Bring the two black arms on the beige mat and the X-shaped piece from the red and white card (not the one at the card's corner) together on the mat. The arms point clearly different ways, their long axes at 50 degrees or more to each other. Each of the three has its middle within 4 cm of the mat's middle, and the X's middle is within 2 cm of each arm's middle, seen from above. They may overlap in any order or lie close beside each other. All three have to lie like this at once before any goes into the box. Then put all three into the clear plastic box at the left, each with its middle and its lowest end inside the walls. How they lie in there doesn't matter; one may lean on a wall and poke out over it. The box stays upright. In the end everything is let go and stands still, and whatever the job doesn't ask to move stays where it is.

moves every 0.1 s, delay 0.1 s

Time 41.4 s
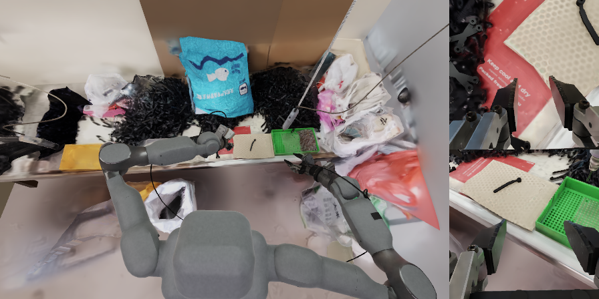C566 R589766362448559562579505561059e641692230 L518783389529588537580499440031e412697326

L560508509501487501500
L554509507500488500500
L536508505500491500500
L524504505500494499500
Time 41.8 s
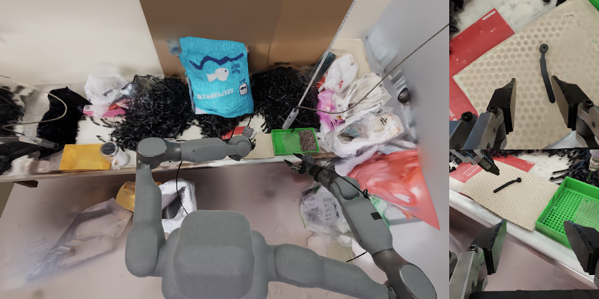C566 R589766362448559562579505561059e641692230 L542786392522588542589500455034e438701335

L509503504500497500500
L501501503
hold
hold
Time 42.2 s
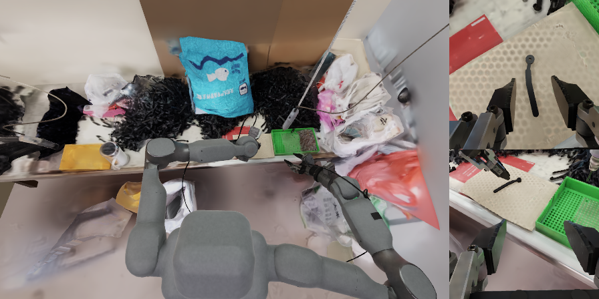C566 R589766362448559562579505561059e641692230 L546787393520588543591499458034e445703335

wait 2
L500503502
L501506503
L501511504500500499494
L502516504500500500494
L501517503500499500495
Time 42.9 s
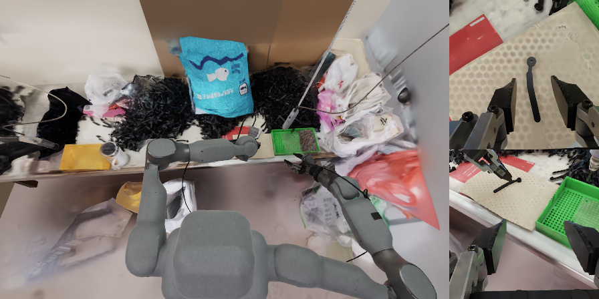C566 R589766362448559562579505561059e641692230 L546790394521588543591499459032e445705335

L501515502
L500512501
L500509500
L501505500e501510498
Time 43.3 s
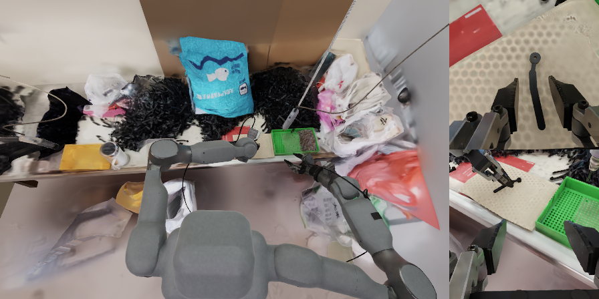C566 R589766362448559562579505561059e641692230 L546795395520588543591499459029e447708335

L501503500e500509498
L501503499499500500494
L500502499499501500494
L500501499500500500489
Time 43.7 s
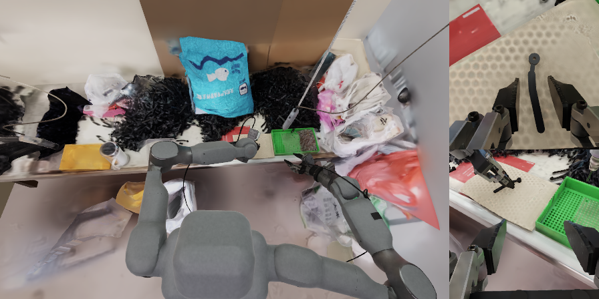C566 R589766362448559562579505561059e641692230 L546796395521588544591499459026e447710334

L500501499500500500489
L500502499500500500489
L500501499500500500491
L500501498500500500492
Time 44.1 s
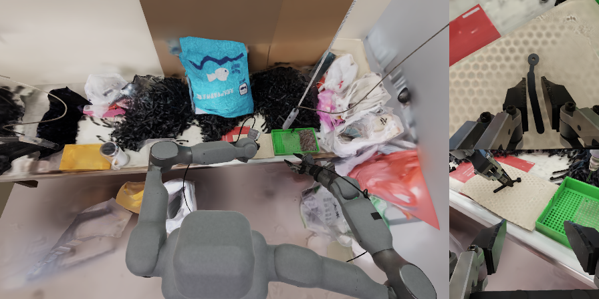C566 R589766362448559562579505561059e641692230 L546796396521588544591499459014e447710334

L500501499500500500494
L500501499500501500495
L500500499500500500495
L500500499500500500504
hold
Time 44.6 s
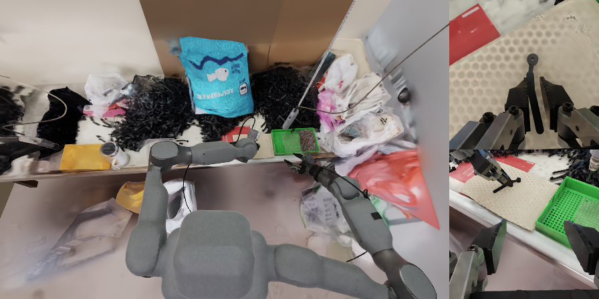C566 R589766362448559562579505561059e641692230 L546796395521588544591499459012e447710334

hold
hold
L500492500500500500490
L499483500
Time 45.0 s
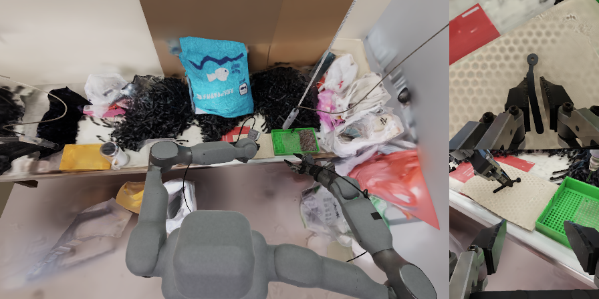C566 R589766362448559562579505561059e641692230 L546796395521588544591499459012e446709334

L494465500500499500490
L488451503
L464460502502498499490
L441477498501497500490e441495491
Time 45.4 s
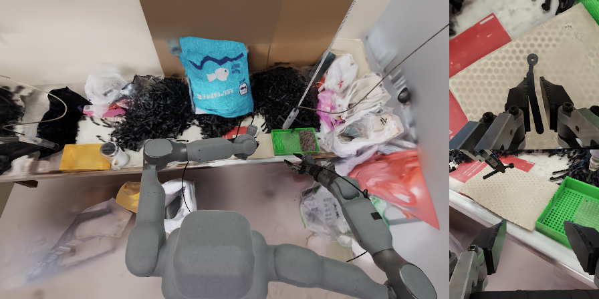C566 R589766362448559562579505561059e641692230 L541784394520588543592499460012e440704334

L429492495e434501485
L433495493500498499490
L432497493
L431497493501498500490
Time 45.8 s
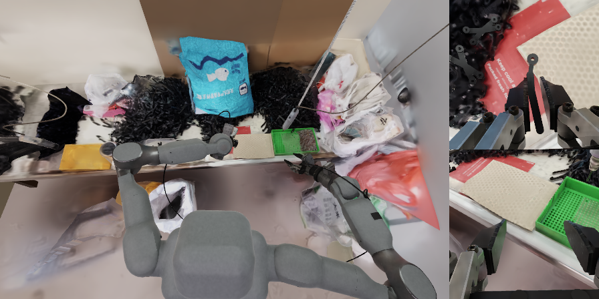C566 R589766362448559562579505561059e641692230 L512781392518588544593499464012e415702327

L430498493501497500490
L431497493
L429497494500498500490
L428497495501497500490
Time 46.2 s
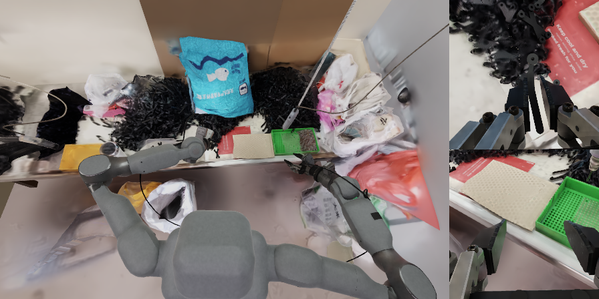C566 R589766362448559562579505561059e641692230 L483781388517588544594499467012e391700311

L429497496501497500490
L429498494500497500490
L428497496501496500490
L428497496501496501490
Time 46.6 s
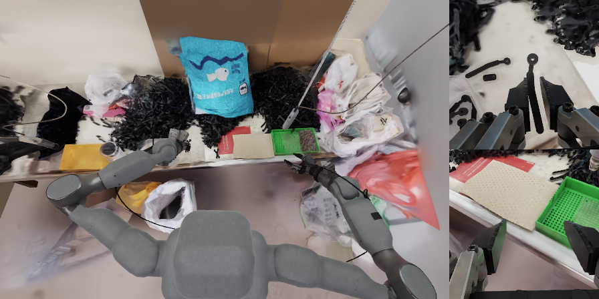C566 R589766362448559562579505561059e641692230 L454781384515588545596498471012e375697290

L428497496500497501490
L427497497501497500490
L430503499501496500490
L436510498500496501490
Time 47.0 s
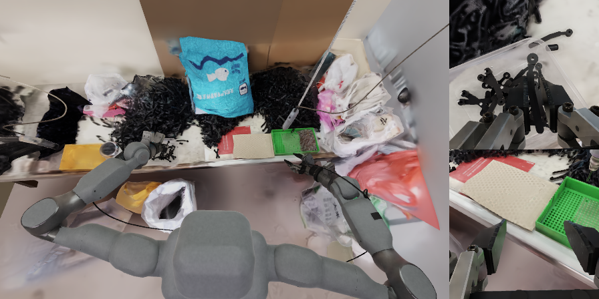C566 R589766362448559562579505561059e641692230 L426781381514588546596498474012e366695270

L461519499500497501490
L480527500500497500490
L495525500
L496520501
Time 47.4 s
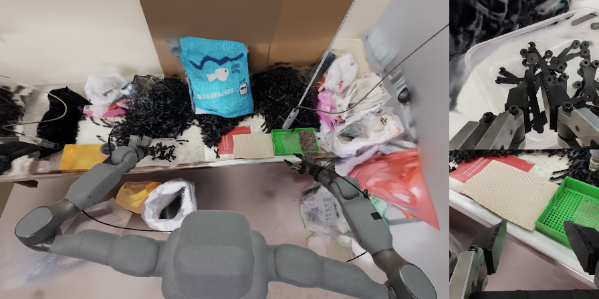C566 R589766362448559562579505561059e641692230 L413789379512588546597498477012e365695264

L498509503500500501514
L498502502500500501514
L498498503501500500510
L497498503
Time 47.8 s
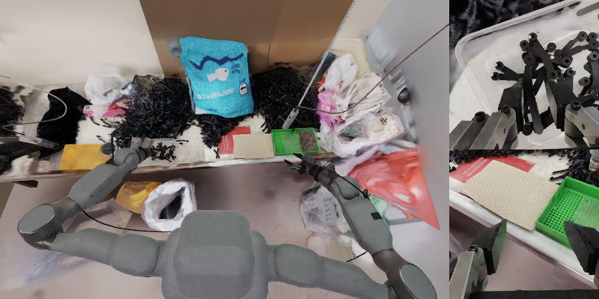C566 R589766362448559562579505561059e641692230 L413793379512588546597498477022e365696265

L497499503
L497499503
L498499502
L499499501
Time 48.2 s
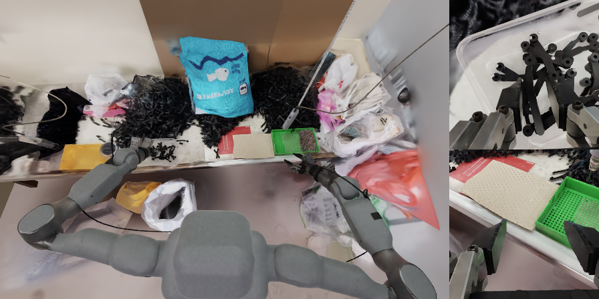C566 R589766362448559562579505561059e641692230 L412793380512588546597498477023e365696265

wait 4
L500491500
L500482500
L503465495500500500518
L506453490500500500518
L509451486501501500540
